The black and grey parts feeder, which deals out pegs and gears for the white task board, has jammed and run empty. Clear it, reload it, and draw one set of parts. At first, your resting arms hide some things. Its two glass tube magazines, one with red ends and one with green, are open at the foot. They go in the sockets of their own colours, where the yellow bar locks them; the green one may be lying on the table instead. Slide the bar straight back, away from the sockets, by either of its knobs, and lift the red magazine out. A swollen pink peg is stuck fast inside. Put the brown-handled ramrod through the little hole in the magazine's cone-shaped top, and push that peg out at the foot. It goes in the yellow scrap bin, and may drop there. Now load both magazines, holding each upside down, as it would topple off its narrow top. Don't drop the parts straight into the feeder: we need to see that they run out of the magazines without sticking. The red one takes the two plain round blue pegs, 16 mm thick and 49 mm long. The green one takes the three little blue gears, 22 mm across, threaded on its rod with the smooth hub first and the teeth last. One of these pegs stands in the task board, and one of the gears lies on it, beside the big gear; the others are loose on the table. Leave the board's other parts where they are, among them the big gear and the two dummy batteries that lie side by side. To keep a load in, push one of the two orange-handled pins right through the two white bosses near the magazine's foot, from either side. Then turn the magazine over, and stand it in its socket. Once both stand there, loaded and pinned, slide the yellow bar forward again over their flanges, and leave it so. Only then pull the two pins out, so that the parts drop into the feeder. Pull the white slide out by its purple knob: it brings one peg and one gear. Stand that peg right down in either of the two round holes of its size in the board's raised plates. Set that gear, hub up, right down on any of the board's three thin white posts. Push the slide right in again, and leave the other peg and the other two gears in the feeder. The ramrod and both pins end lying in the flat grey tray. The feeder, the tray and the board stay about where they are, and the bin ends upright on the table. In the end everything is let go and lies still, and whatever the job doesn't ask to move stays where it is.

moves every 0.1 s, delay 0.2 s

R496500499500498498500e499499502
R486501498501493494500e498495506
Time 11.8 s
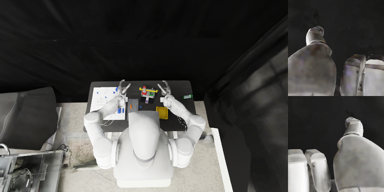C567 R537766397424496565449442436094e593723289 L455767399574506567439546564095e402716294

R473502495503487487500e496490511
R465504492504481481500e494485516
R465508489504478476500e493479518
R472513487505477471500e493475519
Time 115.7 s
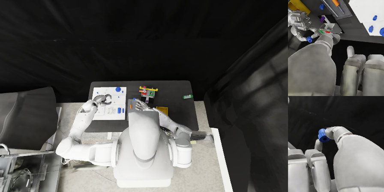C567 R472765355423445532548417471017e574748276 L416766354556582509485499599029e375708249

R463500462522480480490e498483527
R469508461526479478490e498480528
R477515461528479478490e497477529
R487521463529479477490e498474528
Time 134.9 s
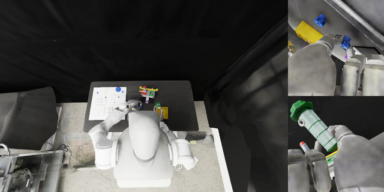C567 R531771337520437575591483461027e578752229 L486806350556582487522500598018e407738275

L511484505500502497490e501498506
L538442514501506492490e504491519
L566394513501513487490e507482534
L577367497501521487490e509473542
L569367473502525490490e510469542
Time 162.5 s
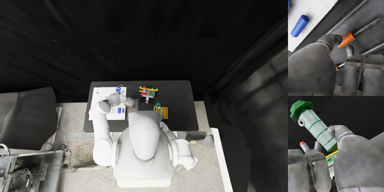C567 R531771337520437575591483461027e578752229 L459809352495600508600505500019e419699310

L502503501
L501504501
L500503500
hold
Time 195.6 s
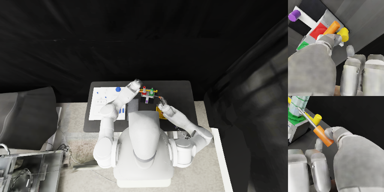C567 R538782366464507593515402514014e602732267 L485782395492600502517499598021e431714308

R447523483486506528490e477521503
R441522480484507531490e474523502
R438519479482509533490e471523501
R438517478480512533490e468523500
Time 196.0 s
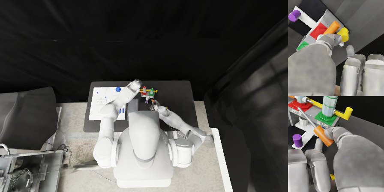C567 R518791359468512594552419528014e594739268 L485782395492600502517499598021e431714308

R437515476479514533490e465522498
R438514475478515531490e464520497
R442512475477515528490e464518496
R446510475477515526490e465516494
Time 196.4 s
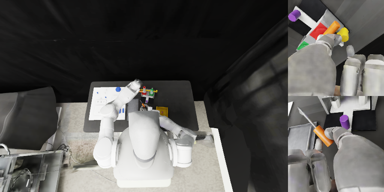C567 R492799350477527594588465532014e580749268 L485782395492600502517499598021e431714308

R451509475478515523490e466513494
R456508476479514518490e469510494
R462507478481512515490e472508494
R470505481484509512490e478505495
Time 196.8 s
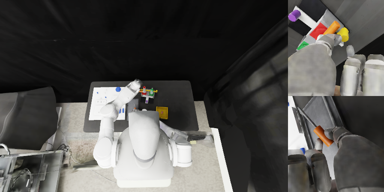C567 R470804339484550585599508514014e566755266 L485782395492600502517499598021e431714308

R479503485488507508490e484503496
R487501491493504504490e490502498
R495500497e496501499
R499500500
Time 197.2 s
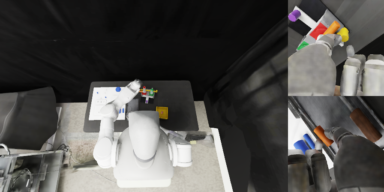C567 R459806332485565575597524498014e558757264 L485782395492600502517499598021e431714308

hold
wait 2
R498506499498499500490
R497511498497498500490
R497510499497498500490
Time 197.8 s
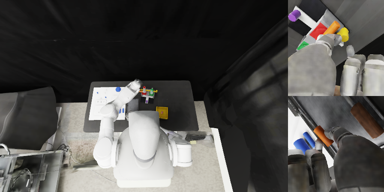C567 R458806331485567573597525497014e557757264 L485782395492600502517499598021e431714308

R498507500
R499504500
hold
hold
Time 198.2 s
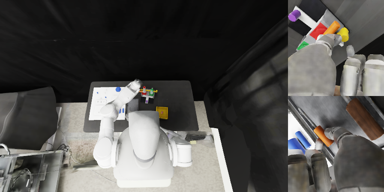C567 R457810331484569570597524498014e555757265 L485782395492600502517499598021e431714308

R500500501500500500515
R500500501500500500515
R500500500500500500511e498501496
Re498501496
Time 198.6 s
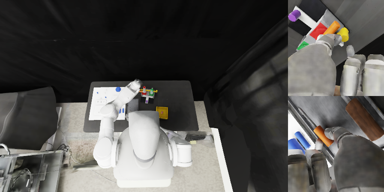C567 R457811331484569570597524498018e555757265 L485782395492600502517499598021e431714308

hold
hold
hold
R500494501
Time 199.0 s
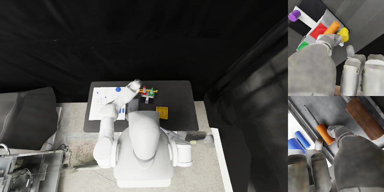C567 R457811331484569570597525499024e555757264 L485782395492600502517499598021e431714308

R500488500
R501492500
R501492500
R500488500
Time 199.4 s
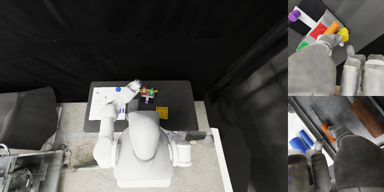C567 R457808331484569571597525499024e555757264 L485782395492600502517499598021e431714308

R500492500
R501492500
R501488500
R501488500
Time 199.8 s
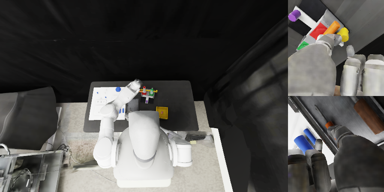C567 R457804331484569571597525499024e556757264 L485782395492600502517499598021e431714308

R501494501
hold
hold
hold
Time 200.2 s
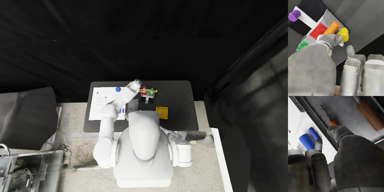C567 R457800331484569570597525499024e557757264 L485782395492600502517499598021e431714308

R509501505502501499500e504500498
R532502519506502495500e515499495
R564503534511504490500e528498490
R594501545516506484500e540495485
R617494549520506477500e548490483
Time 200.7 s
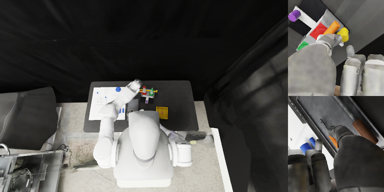C567 R467800337489565576598520498024e562756262 L485782395492600502517499598021e431714308

R631481547522505471500e553484481
R635468541521504466500e553478481
R630455533520502463500e550474482
R612446524518501464500e544471484
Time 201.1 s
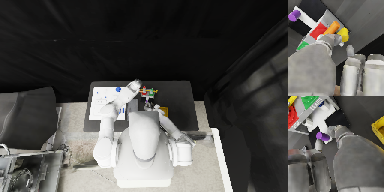C567 R518793358515537591598484490024e581751255 L485782395492600502517499598021e431714308

R590444516515501467500e536472488
R564452510512501474500e526477491
R536470505507500484500e515486495
R512490501502500494500e505495498
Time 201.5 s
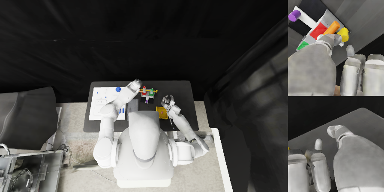C567 R562771368527502596579443478024e598741250 L485782395492600502517499598021e431714308

R502499500
hold
hold
hold
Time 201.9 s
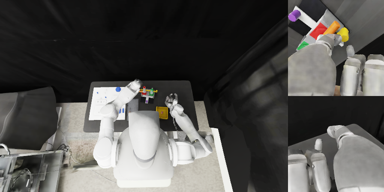C567 R568766369527495596573436476024e601738249 L485782395492600502517499598021e431714308

L499500500499499498500e498501499
L494500500498496494500e492502498
L487499499496493489500e484504495
L479496501495489483500e478505492
L472492503494485479500e472506489
L463486506495482476500e469506486
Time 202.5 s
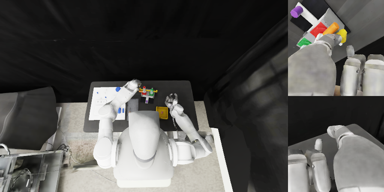C567 R568766369527495596573436476024e601738249 L482782395505600498510502600021e426715307

L455479509496480473500e464505482
L445472512497479473500e463503480
L437463513500478472500e462502477
L430455513503477472500e461499473
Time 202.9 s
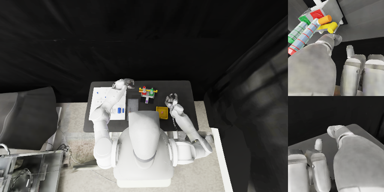C567 R568766369527495596573436476024e601738249 L466774398542591497485510598021e413717300

L422448511505477474500e462496472
L419443508506478476500e465494471
L419440504508480478500e469492472
L423439500509482480500e472490473
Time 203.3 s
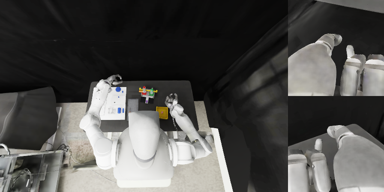C567 R568766369527495596573436476024e601738249 L436752403573565521459518589021e397716289

L430441495509485483500e476489475
L440445492509487487500e480489478
L452453492508490490500e485490482
L465466493506493492500e489492487
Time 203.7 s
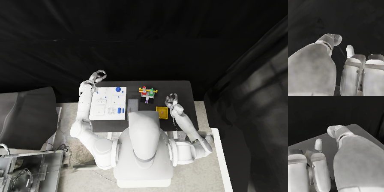C567 R568766369527495596573436476024e601738249 L405726403579539547443521579021e386712279

L480480495504496496500e494495492
L492492498e498498497
L498498500
hold
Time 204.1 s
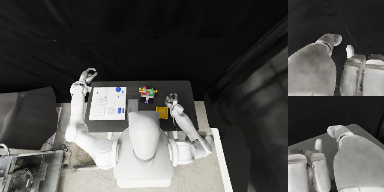C567 R568766369527495596573436476024e601738249 L393714401578528556438521576021e382709274

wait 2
L507504501500500497500e502504501
L527519505500501489500e508514504
L552540508498501480500e518527507
L572558507496499472500e527539506
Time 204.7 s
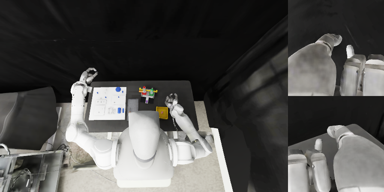C567 R568766369527495596573436476024e601738249 L396716401579524557439523576021e383712274

L585573500492496465500e536548502
L592583490487493462500e545553495
L595588478482490460500e551553488
L595589466477488461500e555548480
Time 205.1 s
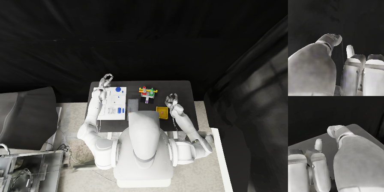C567 R568766369527495596573436476024e601738249 L427742403580493560453554570021e396728275

L592584456473488465500e556541475
L586574449472489469500e553532472
L574558450474491476500e545523474
L558540459479494483500e535514479
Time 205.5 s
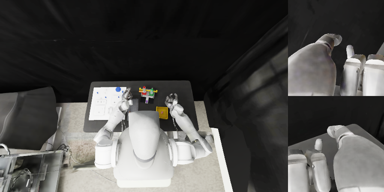C567 R568766369527495596573436476024e601738249 L466778387558479579484592536021e417747267

L535522474487497490500e521508487
L513507490496498496500e508503495
L502501498
hold
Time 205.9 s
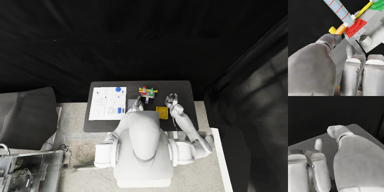C567 R568766369527495596573436476024e601738249 L486792373548489587503599511021e430753259

hold
hold
L500500506500500500506
L501499512500500500506
L501497511
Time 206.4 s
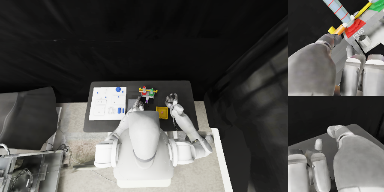C567 R568766369527495596573436476024e601738249 L486793373547489587504599511022e431753260

L501497511
L501498513
L502497511
L502497511
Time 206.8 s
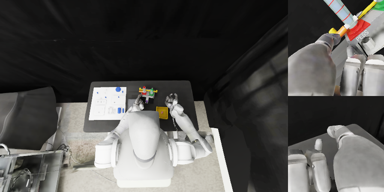C567 R568766369527495596573436476024e601738249 L487792378547489587503599511025e432752263

L501498513
L501497510e498495512
L501497511e498495513
L500497514
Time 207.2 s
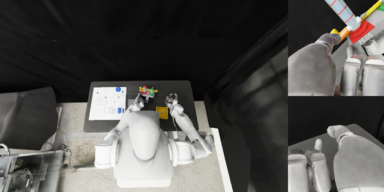C567 R568766369527495596573436476024e601738249 L487791382547489587504599511025e434751268

L502497512
L502498507
L501498505
L501499503
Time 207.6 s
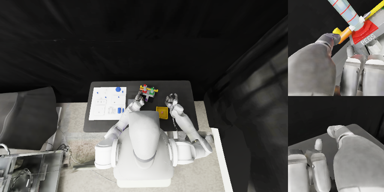C567 R568766369527495596573436476024e601738249 L487791387547489587503599511026e434749272

hold
L501499500500501499473
L500499500500501499473
L499500501500500500495
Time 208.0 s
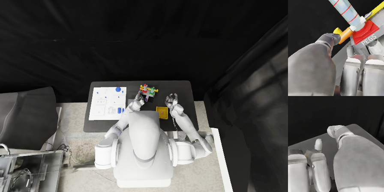C567 R568766369527495596573436476024e601738249 L488790388547488587504599511016e435749273

L500500500
hold
hold
L495500501
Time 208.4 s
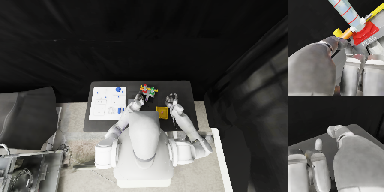C567 R568766369527495596573436476024e601738249 L488790388548488587504599511000e435749273

L491500501
L489501501
L489501500
L489500500
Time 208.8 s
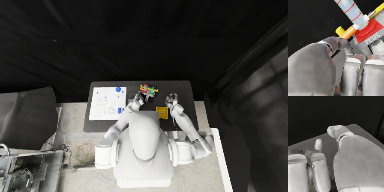C567 R568766369527495596573436476024e601738249 L485790388548488587504599511000e433749273

L489501501e489497502
L489501501e489497502
L488499502
L489500501
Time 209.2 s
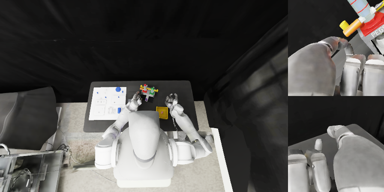C567 R568766369527495596573436476024e601738249 L481791389548488587504599511000e430748273

L489500501
L489500500
L490499499
L493499499
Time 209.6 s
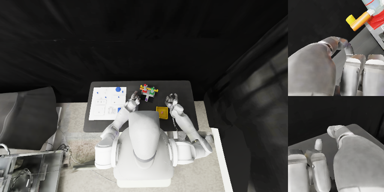C567 R568766369527495596573436476024e601738249 L476790389548488587504599511000e427747273

L494496497
L493492494
L493492493
L493492493
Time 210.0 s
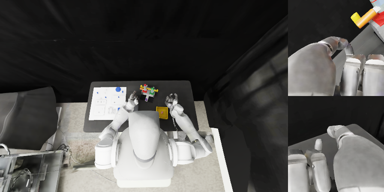C567 R568766369527495596573436476024e601738249 L473789388548488587504599511000e424747272

L493492493
L493492493
L496496496
hold
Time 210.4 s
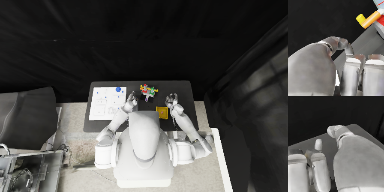C567 R568766369527495596573436476024e601738249 L470785385548488587504599511000e420747268

hold
hold
L504502504499501500529
L508504508498502501529
L511503510498503501519
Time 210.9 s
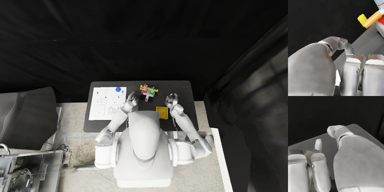C567 R568766369527495596573436476024e601738249 L470785385548489587504599511004e419747268

L510503510498503501500
L509502509498503501500
L508502508498502501500
L508502507499502501500
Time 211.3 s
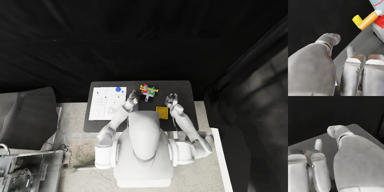C567 R568766369527495596573436476024e601738249 L473787389551492586503600507026e421746273

L508502506499502500500
L506501506499502500500
L506501506499502501500
L505501505499502501500
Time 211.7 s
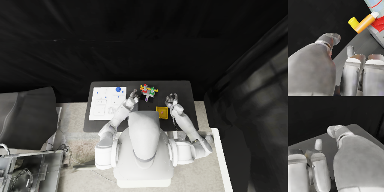C567 R568766369527495596573436476024e601738249 L476788392554495584502600505026e423745277

L505501504
L505501504499501500500
L505501504
L504500503499501500500
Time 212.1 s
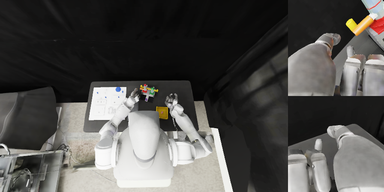C567 R568766369527495596573436476024e601738249 L478789393555497583502600503026e425744280

L503500503
L502501503
L503501502499501501500
L504500502
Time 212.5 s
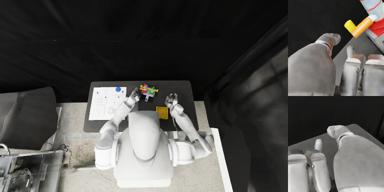C567 R568766369527495596573436476024e601738249 L479789395556498583502600502026e426743281

L503500503
L503501503500501500500
L503500502
L503500502499501500500
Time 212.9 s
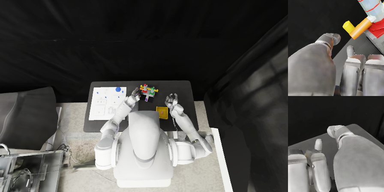C567 R568766369527495596573436476024e601738249 L480790396557499582501600501026e427742283

L503501502
L503501503
L503500503500501501500
L502499502
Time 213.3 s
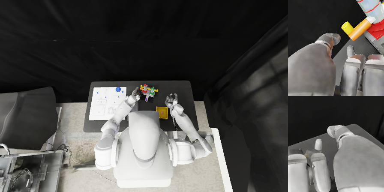C567 R568766369527495596573436476024e601738249 L481790397558500582501600499026e428742284

hold
hold
hold
hold
